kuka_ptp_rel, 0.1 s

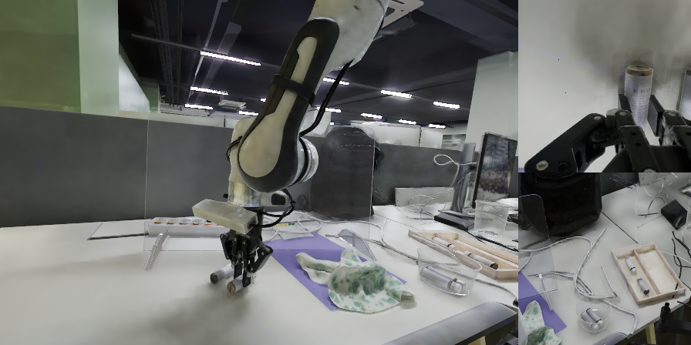R joints -3 31 18 -134 -25 163 96, 469 164 23, -1 2 -100, 86 50 0, 23. Camera 51 318 308, 91 -39 -11, -39 -92 6

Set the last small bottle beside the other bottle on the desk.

PTP_REL {A1 -0.01, A2 0.06, A3 -0.01, A4 0.06, A5 -0.17, A6 -0.01, A7 0.15}
GRIP(0.0)
